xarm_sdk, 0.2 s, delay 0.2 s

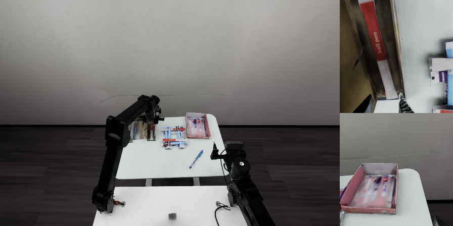R 239 -286 187, 97 3 -22, 0 -99 -10, 88. L 455 115 100, 9 3 -100, -16 -99 -5, 26. Camera -87 -9 863, 64 0 -77, -4 -100 -3
right.set_servo_cartesian([238.8, -285.9, 186.7, -155.7, -75.8, -23.5])
right.set_gripper_position(850)
left.set_servo_cartesian([455.2, 114.9, 100.3, -177.3, -4.8, -9.7])
left.set_gripper_position(252)

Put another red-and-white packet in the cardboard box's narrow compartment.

left.set_servo_cartesian([415.0, 49.5, 109.8, -178.8, -13.2, -44.2])
left.set_gripper_position(330)
